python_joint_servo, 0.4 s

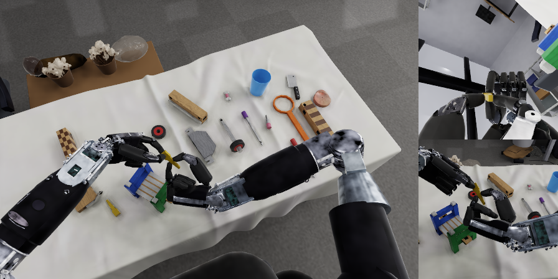R joints -75 -41 85 -110 135 -14 34, 380 -24 169, 92 34 20, -19 83 -53, 9, tips 27 26 141, 16 58 139, 2 26 75, -14 30 76, -32 34 79. L joints -84 41 -77 -70 76 37 -27, 395 -12 183, -48 -83 -28, 75 -23 -62, 9, tips -15 32 138, -5 65 134, 6 33 70, 22 35 69, 39 39 69. Camera 125 -7 764, 41 -18 -89, -39 -92 1
right.servo_j([-1.307, -0.721, 1.483, -1.915, 2.354, -0.238, 0.589])
right.gripper.move(0.009)
right.move_thumb(0.027, 0.026, 0.141)
right.move_index(0.016, 0.058, 0.139)
right.move_middle(0.002, 0.026, 0.075)
right.move_ring(-0.014, 0.030, 0.076)
right.move_little(-0.032, 0.034, 0.079)
left.servo_j([-1.472, 0.709, -1.340, -1.230, 1.335, 0.646, -0.467])
left.gripper.move(0.009)
left.move_thumb(-0.015, 0.032, 0.138)
left.move_index(-0.005, 0.065, 0.134)
left.move_middle(0.006, 0.033, 0.070)
left.move_ring(0.022, 0.035, 0.069)
left.move_little(0.039, 0.039, 0.069)

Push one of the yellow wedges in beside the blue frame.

right.servo_j([-1.307, -0.721, 1.483, -1.913, 2.354, -0.238, 0.589])
right.gripper.move(0.023)
right.move_thumb(0.027, 0.024, 0.142)
right.move_index(0.016, 0.061, 0.140)
left.servo_j([-1.472, 0.710, -1.340, -1.236, 1.336, 0.646, -0.473])
left.gripper.move(0.000)
